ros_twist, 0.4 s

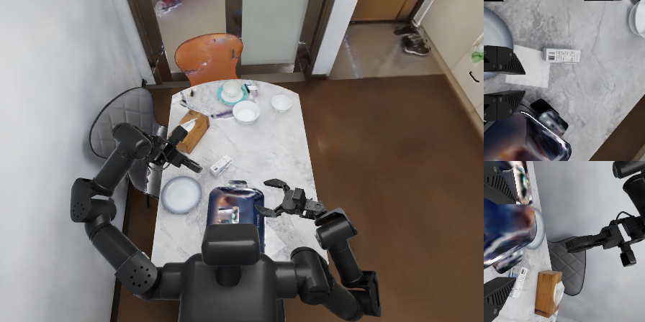R 340 -113 251, 40 85 -34, 91 -40 6, 101. L 475 140 236, 10 -48 -87, -74 -62 26, 25. Camera -93 -18 1285, 50 -3 -87, -3 -100 2

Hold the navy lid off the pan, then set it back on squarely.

right_twist: {linear: {x: -0.093, y: 0.024, z: -0.013}, angular: {x: 0.02, y: 0.06, z: 0.43}}
right_gripper: {position: 0.100}
left_twist: {linear: {x: -0.023, y: -0.016, z: -0.015}, angular: {x: 0.22, y: 0.49, z: 0.03}}
left_gripper: {position: 0.024}
